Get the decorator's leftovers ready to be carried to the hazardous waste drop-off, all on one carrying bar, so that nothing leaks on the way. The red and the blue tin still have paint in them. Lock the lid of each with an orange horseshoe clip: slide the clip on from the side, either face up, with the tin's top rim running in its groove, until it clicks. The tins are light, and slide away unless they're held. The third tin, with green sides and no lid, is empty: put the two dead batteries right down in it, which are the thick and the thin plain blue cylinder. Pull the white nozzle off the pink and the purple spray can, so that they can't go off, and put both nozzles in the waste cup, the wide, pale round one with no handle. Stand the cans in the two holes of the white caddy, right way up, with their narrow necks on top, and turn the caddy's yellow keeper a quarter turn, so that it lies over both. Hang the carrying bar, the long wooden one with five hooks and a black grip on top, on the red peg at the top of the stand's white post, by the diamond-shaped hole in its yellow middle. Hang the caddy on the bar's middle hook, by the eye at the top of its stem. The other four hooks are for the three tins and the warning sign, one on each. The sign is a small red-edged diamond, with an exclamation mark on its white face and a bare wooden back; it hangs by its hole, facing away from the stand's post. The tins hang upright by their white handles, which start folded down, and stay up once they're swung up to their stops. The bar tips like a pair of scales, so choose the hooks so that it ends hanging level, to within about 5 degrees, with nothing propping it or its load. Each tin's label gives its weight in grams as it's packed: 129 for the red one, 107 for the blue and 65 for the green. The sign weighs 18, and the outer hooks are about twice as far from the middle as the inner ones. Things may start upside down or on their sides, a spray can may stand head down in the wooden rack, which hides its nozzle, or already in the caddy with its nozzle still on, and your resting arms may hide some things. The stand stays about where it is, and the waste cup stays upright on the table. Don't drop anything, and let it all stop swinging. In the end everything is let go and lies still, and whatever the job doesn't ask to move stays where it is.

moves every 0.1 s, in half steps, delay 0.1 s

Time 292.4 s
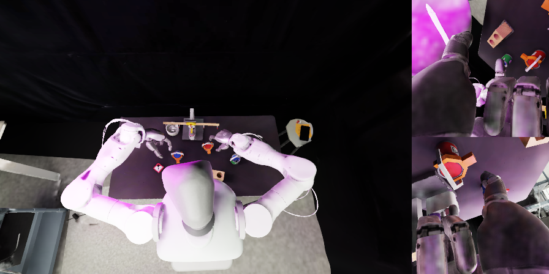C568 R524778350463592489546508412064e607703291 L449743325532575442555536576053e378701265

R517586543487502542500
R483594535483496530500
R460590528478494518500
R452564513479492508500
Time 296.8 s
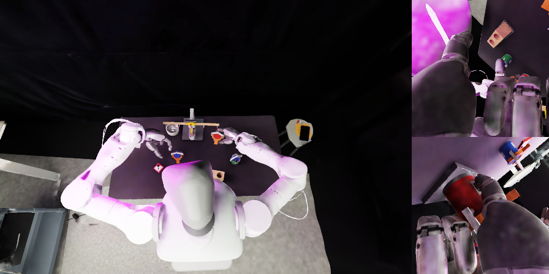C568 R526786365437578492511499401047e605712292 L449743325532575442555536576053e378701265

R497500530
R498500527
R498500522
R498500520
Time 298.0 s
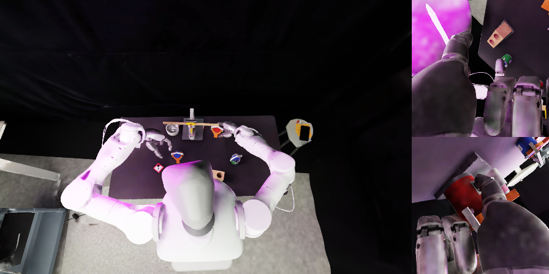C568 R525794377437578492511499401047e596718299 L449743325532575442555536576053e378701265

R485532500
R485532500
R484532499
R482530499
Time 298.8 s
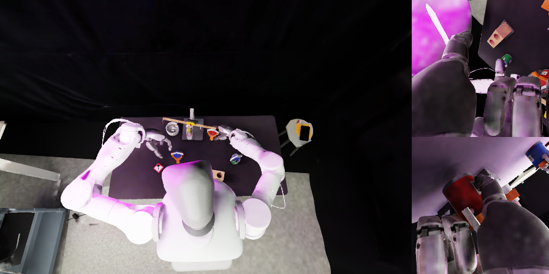C568 R518807377437577492512499401047e587727302 L449743325532575442555536576053e378701265

R479524500
R488514498
R496504499
hold
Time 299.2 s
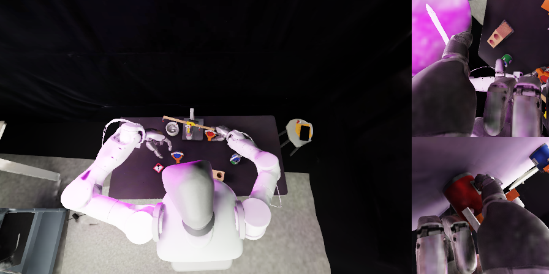C568 R516810377437577492512499401047e584729303 L449743325532575442555536576053e378701265

hold
R501502498500500500524
R501502498500500500524
R500500500500500500521
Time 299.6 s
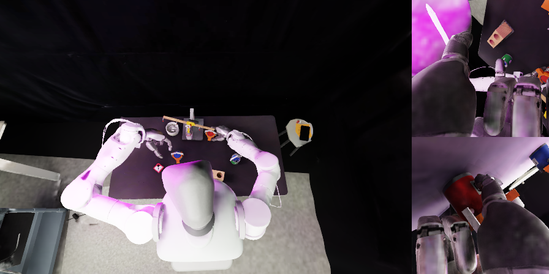C568 R516810377437577492512499401062e584729303 L449743325532575442555536576053e378701265

hold
hold
hold
hold
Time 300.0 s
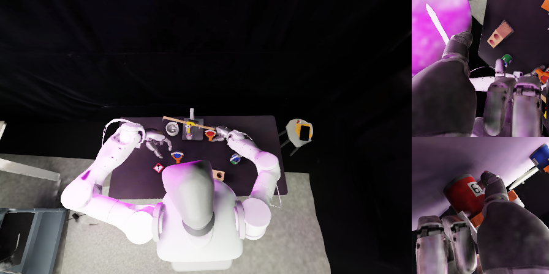C568 R516810377437577492512499401065e585728302 L449743325532575442555536576053e378701265

R518476501
R538454505
R543452509
R534458504
R520478502
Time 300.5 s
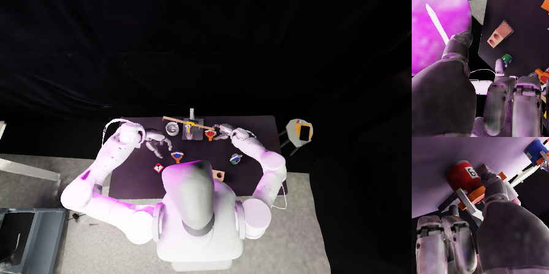C568 R523801378437577492512499401065e590724301 L449743325532575442555536576053e378701265

R508494502
hold
hold
R510474488495504494513
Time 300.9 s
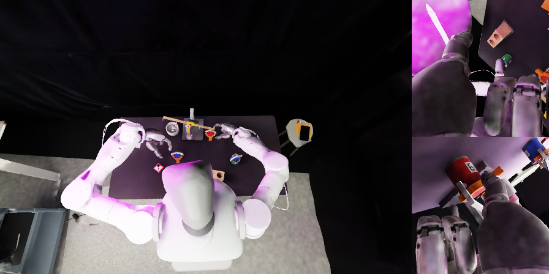C568 R524800378437577492511499401065e594720300 L449743325532575442555536576053e378701265

R520448477488510490513
R536424463489518486507
R545412449493524483500
R555436435513534485500
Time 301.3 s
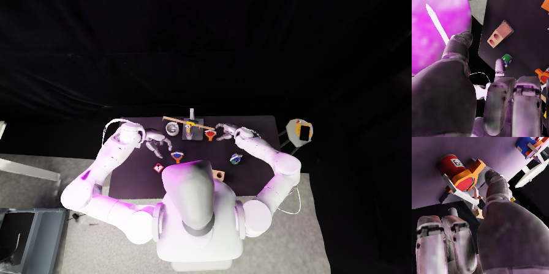C568 R530785370444583493499491400077e605712292 L449743325532575442555536576053e378701265

R558464425531540486500
R569488416526538489500
R574500412519532491500
R581512409504524493500
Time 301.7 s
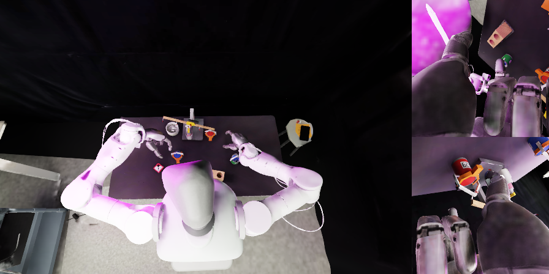C568 R544781352454586524473512405077e618705273 L449743325532575442555536576053e378701265

R583516412491518495500
R581516418485516495500
R578516419482512497500
R553524441486508498500
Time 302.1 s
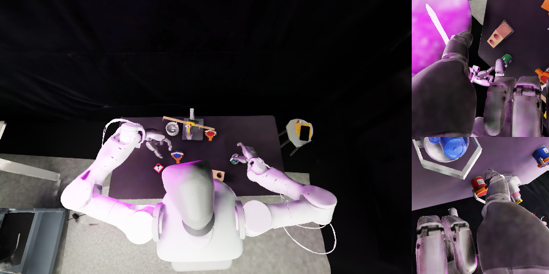C568 R560785334460589520463504407077e624703256 L449743325532575442555536576053e378701265

R532532462490508497500
R506538485494504498500
R489542501
R489524503
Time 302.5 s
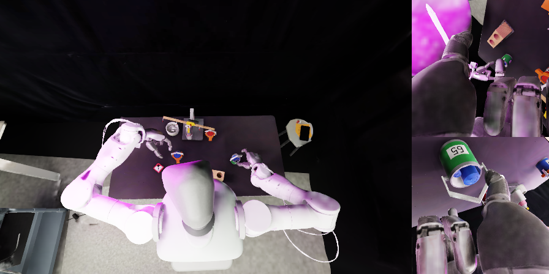C568 R563792330461591517460500408077e624702252 L449743325532575442555536576053e378701265

R496506501
hold
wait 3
R493522504
R483542507
